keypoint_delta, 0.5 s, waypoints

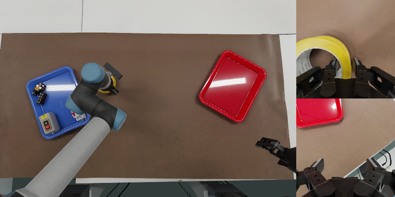R 413 569 -115, 0 100 -2, 76 -1 -65, 85. L -203 847 167, 0 100 0, 76 0 -65, 32. Camera 876, 0 99 13, 100 0 0

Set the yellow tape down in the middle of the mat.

R500500500 L501487501475500519524500478
